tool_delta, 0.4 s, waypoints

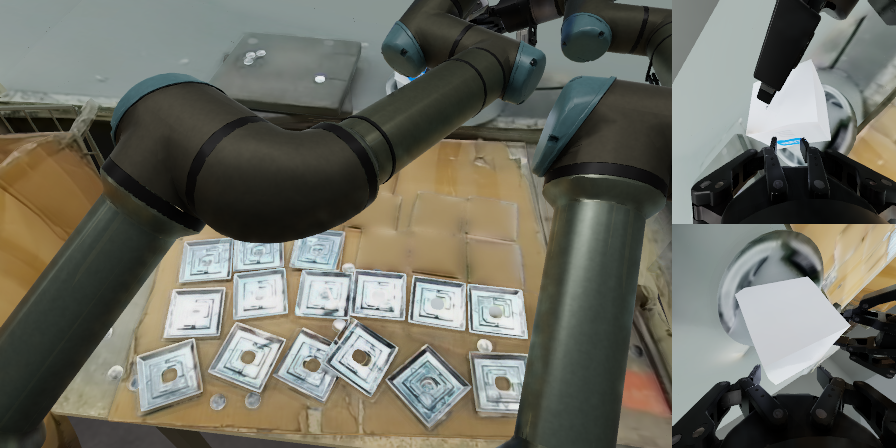R 236 528 966, -78 51 37, -62 -55 -55, 88. L 169 544 882, -2 83 56, 54 48 -69, 41. Camera 663, -2 77 64, 100 2 0

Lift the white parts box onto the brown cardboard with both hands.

R500499499500500500500 L501499499500500500501
